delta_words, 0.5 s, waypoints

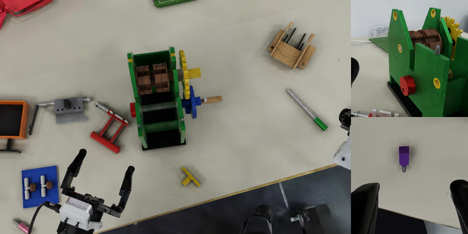R 390 770 196, 21 87 44, -89 -1 45, 49. L -128 665 84, 34 -11 93, 94 1 -34, 81. Camera 835, 0 97 25, 100 0 0

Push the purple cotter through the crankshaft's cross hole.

R right 8 down 1 near 1 cw 1 tipright 1 open 1 L down 1 tipaway 0 open 1
